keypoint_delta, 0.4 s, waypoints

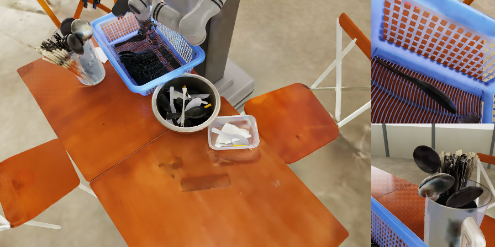R -396 702 905, -12 50 -86, -99 -1 14, 31. L -175 818 876, -9 87 49, 61 -34 71, 29. Camera 916, 0 89 45, 100 0 0

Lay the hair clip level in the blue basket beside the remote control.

R500500500505500499496500500 L508432459502498502496500496
